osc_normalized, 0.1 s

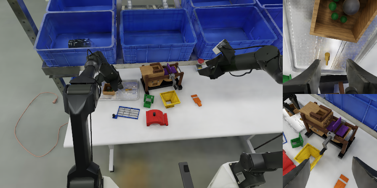R 357 -194 252, 56 53 -64, 69 -73 0, 59. L 483 175 53, 11 -39 -91, 99 12 7, 35. Camera -137 126 733, 62 -7 -78, -11 -99 0

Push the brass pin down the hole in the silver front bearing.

[0.000, 0.000, 0.000, 0.000, 0.000, 0.000, -0.21, -0.003, 0.001, 0.000, 0.000, 0.005, 0.001, 0.31]
